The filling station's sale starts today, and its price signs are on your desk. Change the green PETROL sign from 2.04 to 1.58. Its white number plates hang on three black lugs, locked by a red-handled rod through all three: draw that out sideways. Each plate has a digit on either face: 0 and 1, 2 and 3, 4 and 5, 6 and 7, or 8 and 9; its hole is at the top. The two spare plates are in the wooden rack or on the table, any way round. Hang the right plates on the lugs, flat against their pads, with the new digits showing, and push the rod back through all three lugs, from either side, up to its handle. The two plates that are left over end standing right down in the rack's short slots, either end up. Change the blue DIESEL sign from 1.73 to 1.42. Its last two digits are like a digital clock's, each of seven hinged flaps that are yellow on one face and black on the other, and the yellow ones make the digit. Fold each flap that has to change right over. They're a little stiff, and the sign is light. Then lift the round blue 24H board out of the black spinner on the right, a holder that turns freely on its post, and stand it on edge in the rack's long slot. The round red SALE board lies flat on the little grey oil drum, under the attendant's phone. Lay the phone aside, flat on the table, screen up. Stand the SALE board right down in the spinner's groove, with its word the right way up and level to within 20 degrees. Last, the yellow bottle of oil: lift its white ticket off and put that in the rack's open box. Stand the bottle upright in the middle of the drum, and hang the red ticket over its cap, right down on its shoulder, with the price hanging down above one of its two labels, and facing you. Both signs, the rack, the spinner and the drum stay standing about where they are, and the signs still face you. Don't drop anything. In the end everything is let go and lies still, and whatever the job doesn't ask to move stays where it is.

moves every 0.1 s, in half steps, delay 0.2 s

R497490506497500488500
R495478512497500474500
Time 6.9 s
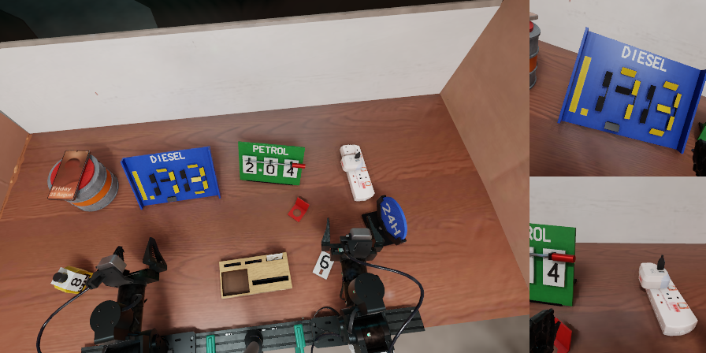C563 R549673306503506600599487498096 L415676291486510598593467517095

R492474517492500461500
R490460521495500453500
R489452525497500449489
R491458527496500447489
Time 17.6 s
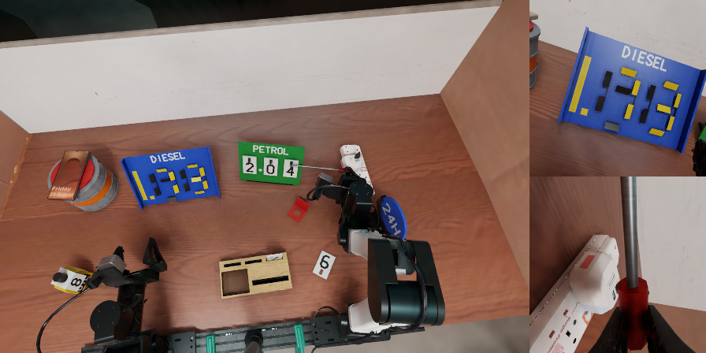C563 R561694351512534593505406534014 L415676291486510598593467517095

R514488500
R520488498
R518488498
R516488500
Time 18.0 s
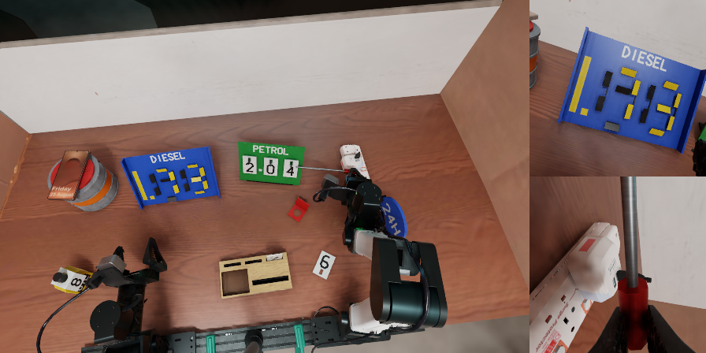C563 R565694350512535593504406534014 L415676291486510598593467517095

R516488500
R514488500
R510488501
R504488500
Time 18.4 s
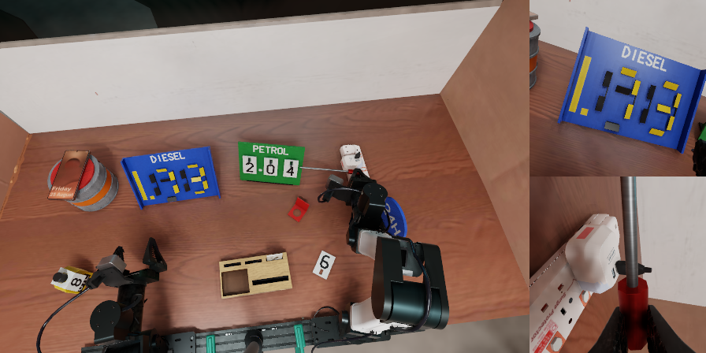C563 R568694350512535593504406534014 L415676291486510598593467517095

R502488502
R502488502
R504488502
R504488502
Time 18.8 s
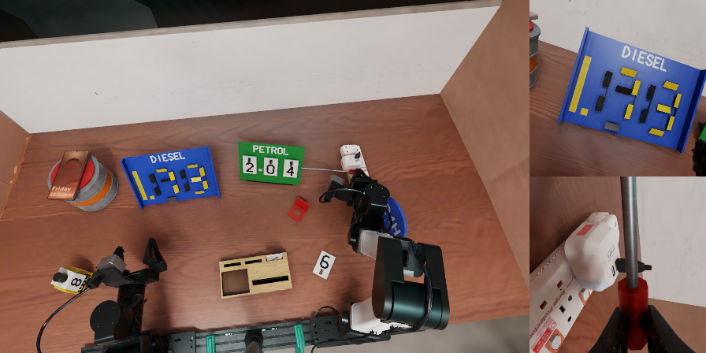C563 R568694350511535593504406534014 L415676291486510598593467517095

R504488502
R502488502
R502490502
R500492502
R502496502
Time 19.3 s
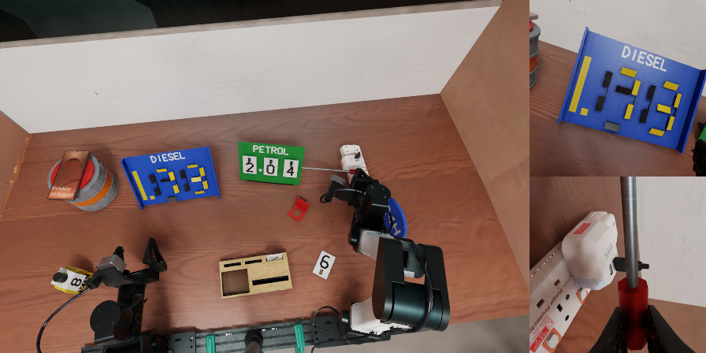C563 R569693350511534593504406534014 L415676291486510598593467517095

hold
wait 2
R491494473491504509490
R484488444482508518490
R485478454490508517490
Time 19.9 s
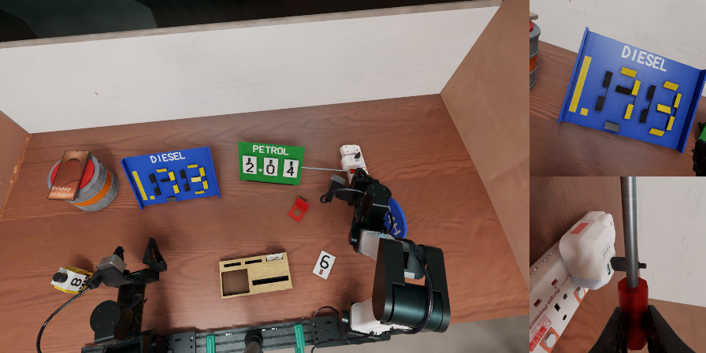C563 R569693349511536593504407535014 L415676291486510598593467517095

R490488465490512521490
R488518466477514526490
R486526464469518529490
R485512472473520529490
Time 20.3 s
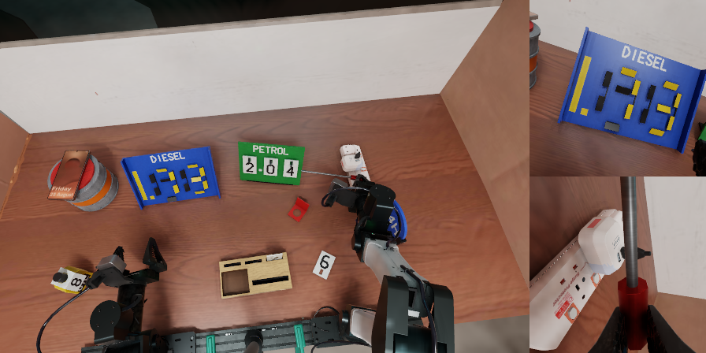C563 R567691341510546588513412545014 L415676291486510598593467517095

R488502483477522530490
R489504487475524527490
R487510489473524527490
R487516489471524525490
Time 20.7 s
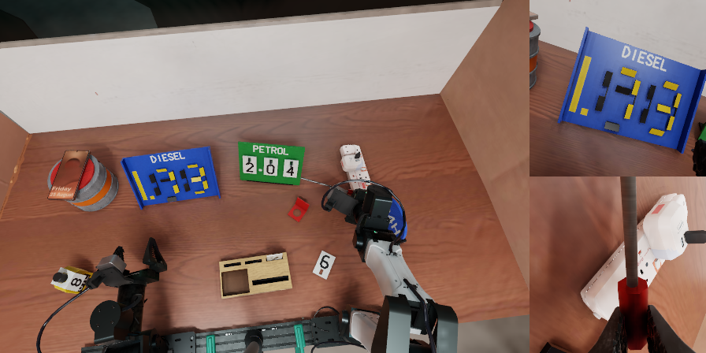C563 R565698332509567574530427562014 L415676291486510598593467517095

R487518489467526523490
R485522486463528522490
R485518486464530520490
R487514489466530518490
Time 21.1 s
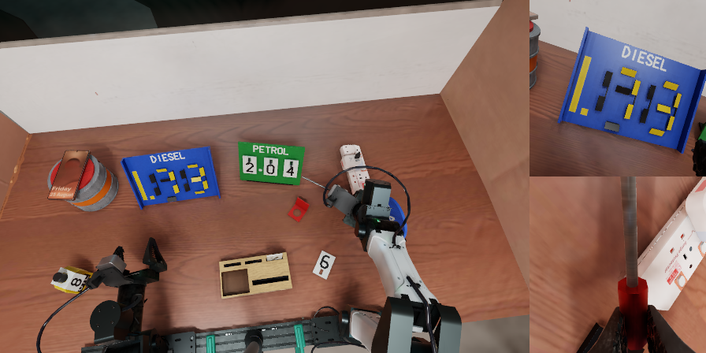C563 R563701326507582557546446571014 L415676291486510598593467517095

R489512491464532516490
R489514491462532516490
R491512493462532512490
R493512493463532508490
